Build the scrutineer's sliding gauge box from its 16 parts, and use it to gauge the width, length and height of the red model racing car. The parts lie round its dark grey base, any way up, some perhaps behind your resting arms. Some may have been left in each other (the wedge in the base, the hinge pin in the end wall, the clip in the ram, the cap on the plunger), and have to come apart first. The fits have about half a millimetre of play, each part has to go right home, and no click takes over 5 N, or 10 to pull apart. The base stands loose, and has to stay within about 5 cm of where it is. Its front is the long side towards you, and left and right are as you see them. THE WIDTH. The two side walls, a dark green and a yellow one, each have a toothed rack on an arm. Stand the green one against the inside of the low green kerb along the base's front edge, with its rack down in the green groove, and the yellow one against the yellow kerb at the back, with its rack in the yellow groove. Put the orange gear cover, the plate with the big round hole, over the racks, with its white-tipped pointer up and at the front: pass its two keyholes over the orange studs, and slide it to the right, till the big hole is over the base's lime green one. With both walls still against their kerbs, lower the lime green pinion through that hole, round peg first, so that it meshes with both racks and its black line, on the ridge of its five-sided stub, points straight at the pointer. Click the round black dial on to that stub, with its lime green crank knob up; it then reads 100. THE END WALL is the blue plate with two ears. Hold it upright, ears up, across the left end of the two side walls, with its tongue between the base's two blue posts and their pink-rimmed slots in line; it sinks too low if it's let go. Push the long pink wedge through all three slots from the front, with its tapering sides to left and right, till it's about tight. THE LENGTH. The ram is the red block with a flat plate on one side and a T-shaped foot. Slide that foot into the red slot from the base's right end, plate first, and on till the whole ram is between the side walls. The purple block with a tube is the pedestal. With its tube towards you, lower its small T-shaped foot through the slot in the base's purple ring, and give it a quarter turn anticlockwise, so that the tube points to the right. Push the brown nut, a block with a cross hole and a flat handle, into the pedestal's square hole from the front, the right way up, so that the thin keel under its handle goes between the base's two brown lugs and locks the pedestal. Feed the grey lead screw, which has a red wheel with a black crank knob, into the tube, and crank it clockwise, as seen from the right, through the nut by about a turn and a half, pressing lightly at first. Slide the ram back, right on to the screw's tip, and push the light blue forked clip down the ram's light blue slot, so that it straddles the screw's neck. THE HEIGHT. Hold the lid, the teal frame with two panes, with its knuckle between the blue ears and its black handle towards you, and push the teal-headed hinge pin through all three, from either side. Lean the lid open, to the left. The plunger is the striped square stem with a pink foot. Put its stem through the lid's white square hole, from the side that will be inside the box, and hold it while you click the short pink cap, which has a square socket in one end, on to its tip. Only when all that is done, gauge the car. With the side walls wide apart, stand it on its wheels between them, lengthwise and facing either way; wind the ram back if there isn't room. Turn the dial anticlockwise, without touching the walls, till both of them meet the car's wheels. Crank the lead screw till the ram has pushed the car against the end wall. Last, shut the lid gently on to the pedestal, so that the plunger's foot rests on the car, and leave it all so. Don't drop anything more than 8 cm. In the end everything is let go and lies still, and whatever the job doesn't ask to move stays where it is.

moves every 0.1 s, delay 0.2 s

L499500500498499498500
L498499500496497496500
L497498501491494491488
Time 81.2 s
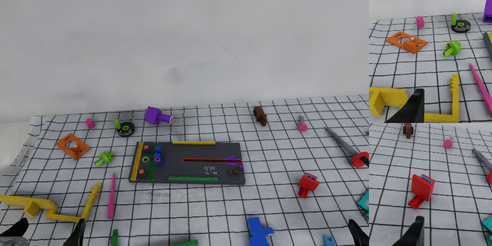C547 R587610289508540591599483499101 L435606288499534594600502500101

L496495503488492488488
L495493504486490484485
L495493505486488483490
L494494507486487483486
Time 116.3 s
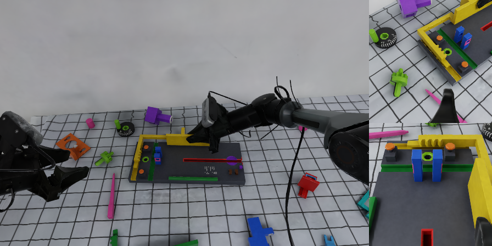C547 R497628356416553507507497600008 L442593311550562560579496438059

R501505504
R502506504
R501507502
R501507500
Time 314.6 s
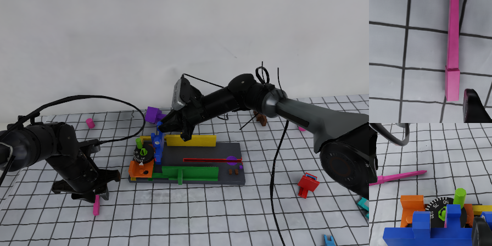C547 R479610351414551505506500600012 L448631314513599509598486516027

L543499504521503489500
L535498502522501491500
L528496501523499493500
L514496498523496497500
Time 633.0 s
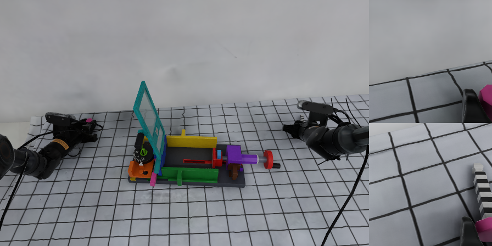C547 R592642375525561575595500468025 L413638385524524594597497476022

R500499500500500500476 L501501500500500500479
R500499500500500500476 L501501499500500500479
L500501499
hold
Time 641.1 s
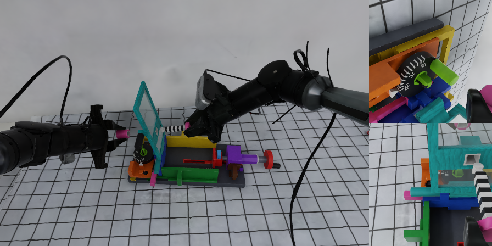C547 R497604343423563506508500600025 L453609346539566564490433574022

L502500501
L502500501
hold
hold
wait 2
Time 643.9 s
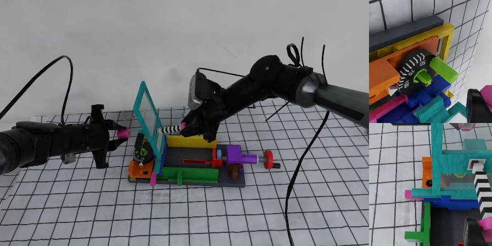C547 R494604342427568506506498600025 L454609346539566564491433574022

R492501502
R492502502
R493502502
R494502501
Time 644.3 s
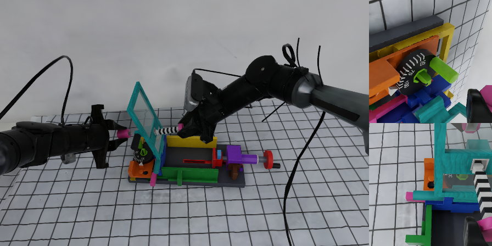C547 R492604342427568506506498600025 L454609346539566564491433574022

R496502501
R496502500
R497502500
R497502500
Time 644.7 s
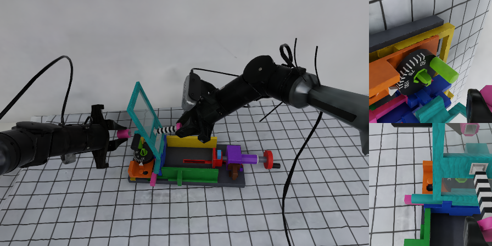C547 R491604342427568506506497600025 L454609346539566564491433574022

R498502500
hold
hold
hold
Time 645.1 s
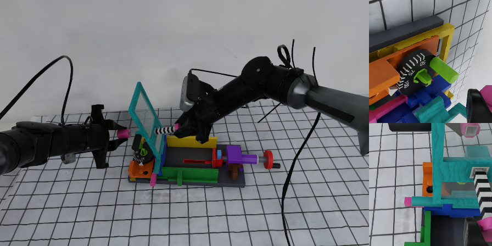C547 R491604342427568507506497600025 L454609346539566564491433574022

hold
hold
hold
hold
hold
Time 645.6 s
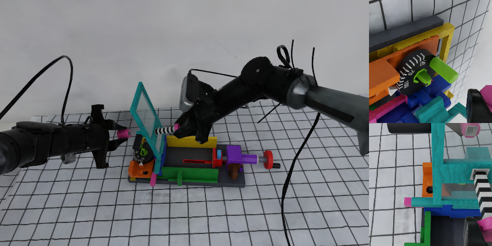C547 R490604342427568507507497600025 L454609346539566564491433574022

hold
hold
R500501500500500502490
R499501500
R497502500500501503490
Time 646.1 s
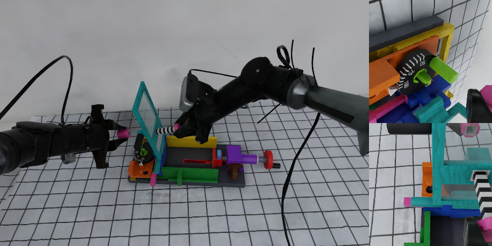C547 R490604342427568507507498600025 L454609346539566564491433574022

R495502499
R494502500
R493502500
R491502500
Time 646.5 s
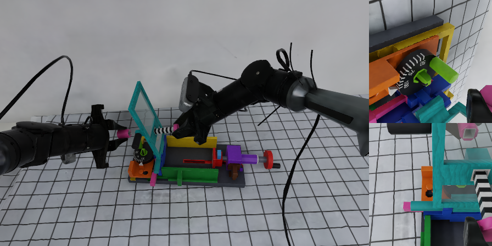C547 R489604343425566508509498600025 L454609346539566564491433574022

R490503500
R490503500
R493501501
R495501501
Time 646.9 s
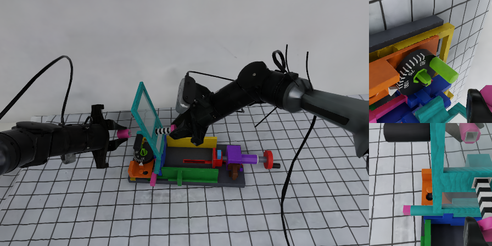C547 R487605342425566508508498600025 L454609346539566564491433574022

R497501501
R498501501
R498501501
R498501501
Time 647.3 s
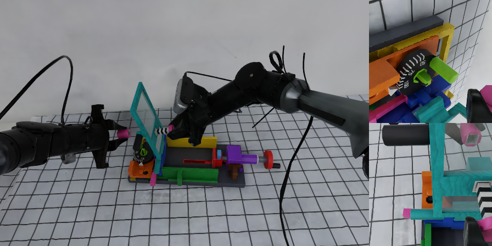C547 R487605342425566508508498600025 L454609346539566564491433574022

hold
hold
hold
hold
hold
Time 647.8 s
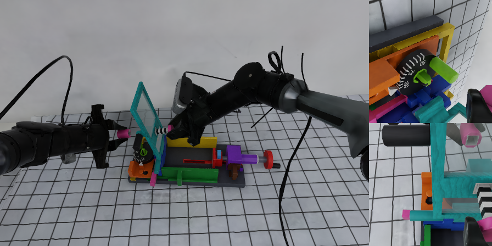C547 R486605343425566508508497600025 L454609346539566564491433574022

R498500500
R497501500
R493501500
R491502501
R492502501
R493501501
R493502500
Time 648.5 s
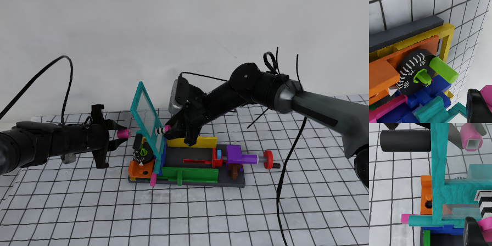C547 R483606343425566508508497600025 L454609346539566564491433574022

R493502500
R493501501
R494501501
R497501500
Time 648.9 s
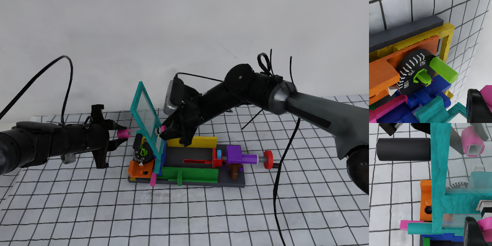C547 R481606343425566508508497600025 L454609346539566564491433574022

hold
hold
hold
hold
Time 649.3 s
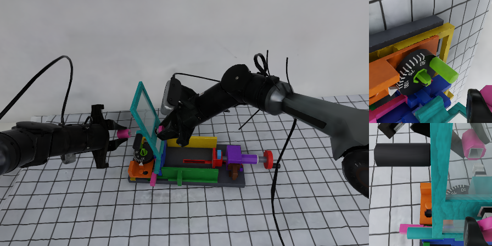C547 R480606343425566508508497600025 L454609346539565565491433574022

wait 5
L502500500
L503500500501500499490
L506500499
L508500499502500498490
L508502498
L506504497501500499490
L505504496
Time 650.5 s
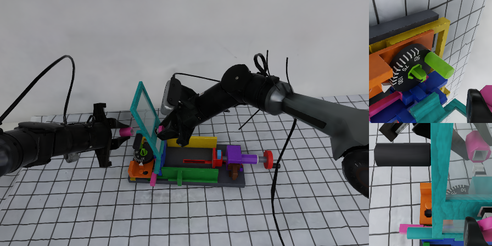C547 R480606343425566508508497600025 L456608347541563566489431572022

L503504496
L502504496
L501504496
L500504496
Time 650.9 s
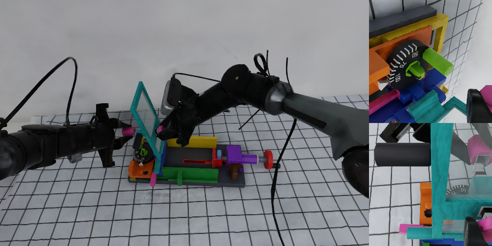C547 R480606343425566508508497600025 L457608347540562567489430571022

L500504496
L500504496
L500503497
L500502498
hold
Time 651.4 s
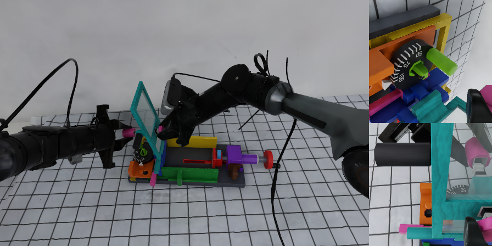C547 R480606343425566508508497600025 L457609346540563566489431572022

hold
hold
hold
hold
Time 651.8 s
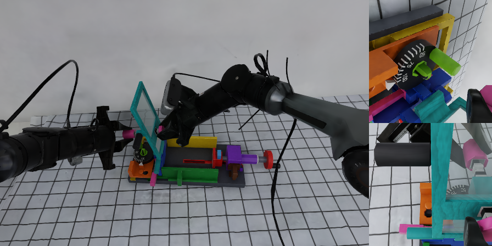C547 R480606343425566508508497600025 L457609346540563566489431572022

L501499500501500499490
L502498499
L505498499
L507498499
L509497499
L509496499
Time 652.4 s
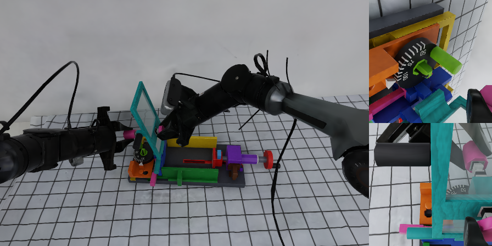C547 R480606343425566508508497600025 L458609346540563567489431571022

L510496498
L510496498
L510497497
L510497497500502498490
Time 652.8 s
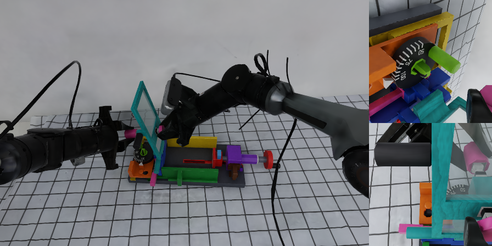C547 R481606343425566508508497600025 L458609346538563568488431571022

L510497497500503498490
L510497497500503498490
L509497497500503498490
L509497497500503498490
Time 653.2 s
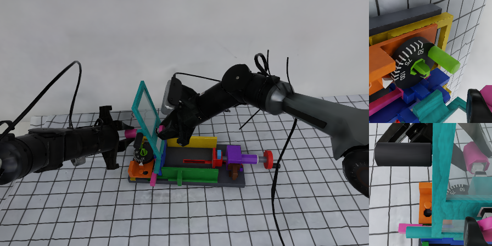C547 R481606343425566508508497600025 L459609346537563568488431571022

L507498498499502498490
L503499499
hold
hold
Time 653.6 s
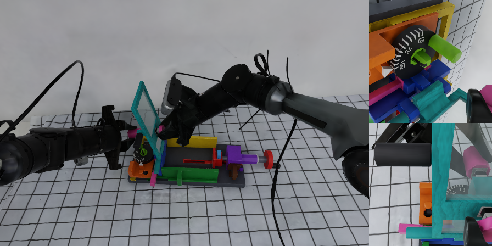C547 R481606343425566508508497600025 L461608345540562567487432572022

hold
hold
R499500500 L501500500
R498500501 L502500500
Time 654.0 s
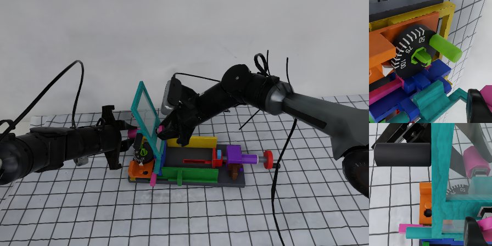C547 R481606343425566508508497600025 L461608345540563567488431572022

R497500501 L504499500
R496500500 L507499500
R496500501 L507499500
R497500501 L505499500
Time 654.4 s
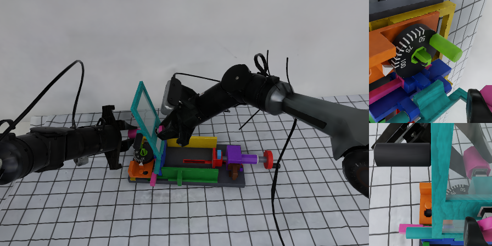C547 R480606343425566508508497600025 L462608345541563567488432572022

R497500501 L503499500
R497500500 L503499500
R497500500 L503499500
R497500500 L503499500
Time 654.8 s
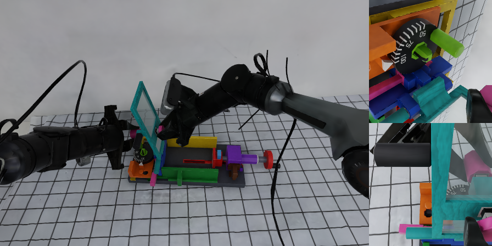C547 R480606343425566508508497600025 L462608345540563567487432572022

R498500500 L503499500
R498500500 L503499499
R498500499 L503499499
L503499499
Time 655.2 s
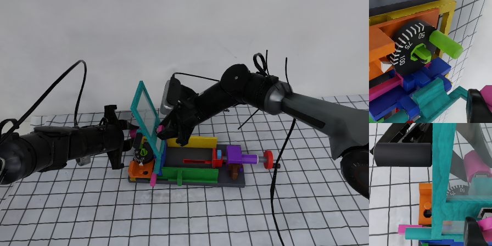C547 R480606344425566508508497600025 L462608345539563567487431572022

L503499499
L503499499
L503499499
L503499499
L503499499
L502499499
L502500499
L502500499
L502500499
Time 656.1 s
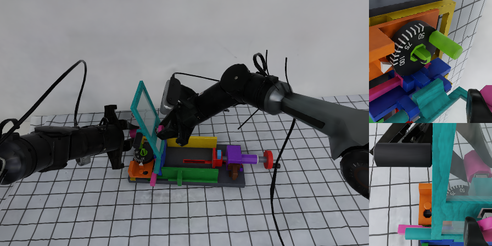C547 R480606344425566508508497600025 L462608345539563567487431572022

L502499499
L502500499
L502500499
hold
L502500500500501500514
L502500499500501500513
L502500499500501499511
R503500502 L487501505501496501500
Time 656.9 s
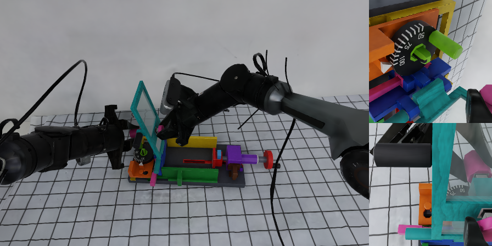C547 R479607343425566508508497600025 L467608344544562564491432573033

R503500501 L484501506501495502500
R503500501 L485501506500495502500
R503500502 L485500502500495501500
R503500502 L485497499500495501500
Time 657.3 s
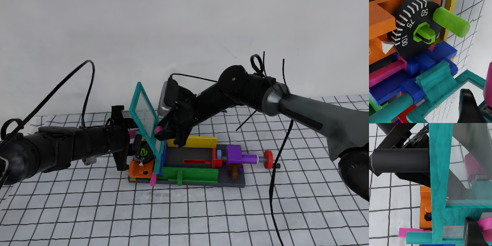C547 R479607343425566508508497600025 L466608344544562565490431572033

R503500502 L484491491500497502500
R503500502 L483487484
R502500502 L484489483
R502500501 L488492484
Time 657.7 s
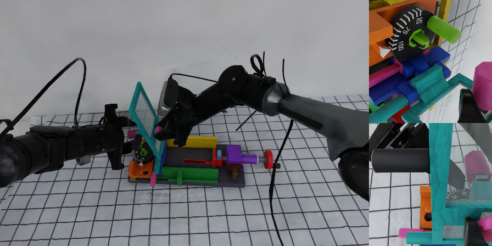C547 R479607343425566508508497600025 L462603341542562567489430571033

L493497490
L496500495
L497502498
L497503499
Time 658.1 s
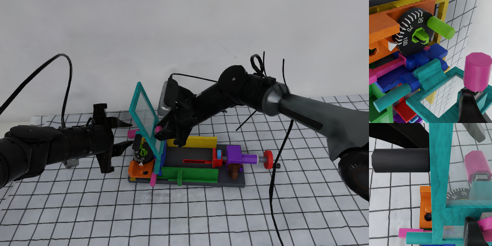C547 R479607343425566508508497600025 L460601339542562567489431571033

L497503499
L497502499
L497502499
L498501500
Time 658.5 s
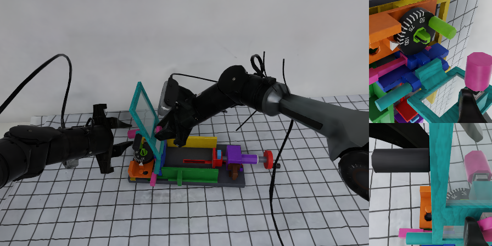C547 R479607343425566508508497600025 L460602338541562566489431572033

hold
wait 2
R500500500500500501514 L498499499502502502500
R500500500500500501514 L497499498503504504500
R503497500500500500511 L494497496506509509500
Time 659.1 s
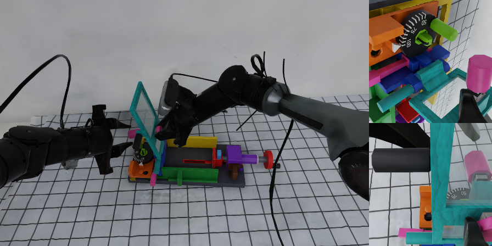C547 R479607343425566508508498600031 L459602338541563567490431571033

R505491502 L493495495508513512500
R512482502 L491494493510516515507
R519476501 L491495492511517516507
R528475507502502501500 L491495491512517517506
